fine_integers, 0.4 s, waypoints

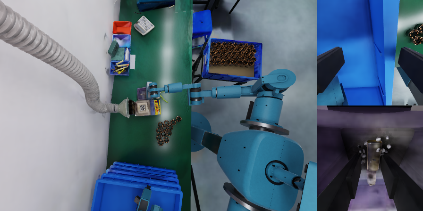R 671 -230 23, 22 9 -97, -36 93 0, 27. L 418 418 353, -9 3 -100, 4 -100 -3, 72. Camera 499 -62 1075, 3 -9 -100, -95 -32 0
67137,-23028,2319,-5386,28600,683,2733,41797,41752,35325,-31112,-599,1327,7200

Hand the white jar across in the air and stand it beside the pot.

66999,-23134,3381,-5353,28648,654,2500,41797,41752,35325,-31112,-599,1327,7200
